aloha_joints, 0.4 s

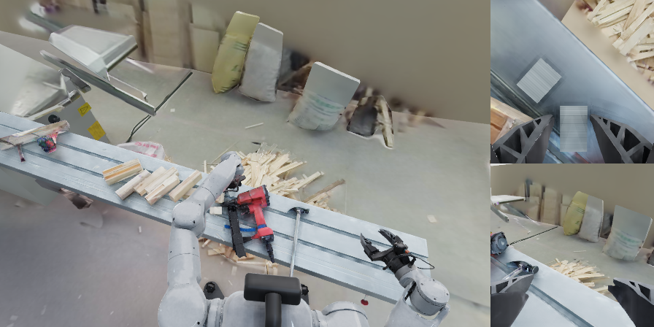R joints -112 -68 148 -118 20 36 66, 355 -413 182, 89 36 -28, 37 -93 -2, 79. L joints 9 -74 0 -39 -159 33 74, 599 173 12, 13 7 -99, 50 -87 1, 36. Camera -70 65 1090, 62 4 -78, 10 -100 3
[0.152, -1.294, 0.002, -0.688, -2.770, 0.581, 1.283, 0.45, -1.947, -1.182, 2.591, -2.055, 0.342, 0.627, 1.158, 1.00]

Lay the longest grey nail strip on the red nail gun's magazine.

[0.156, -1.295, 0.001, -0.690, -2.767, 0.575, 1.279, 0.15, -1.947, -1.182, 2.591, -2.055, 0.342, 0.627, 1.158, 1.00]
